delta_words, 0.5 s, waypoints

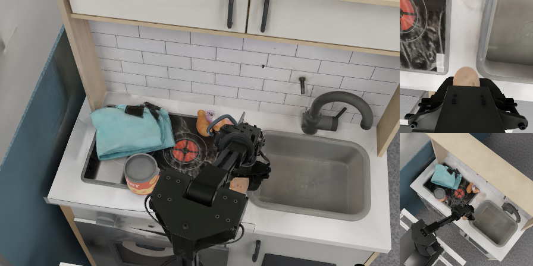R 73 823 429, -1 100 -1, 100 1 -5, 34. Camera 951, 0 84 55, 100 0 0

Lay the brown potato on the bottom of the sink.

R right 106 down 46 away 45 cw 13 close 34
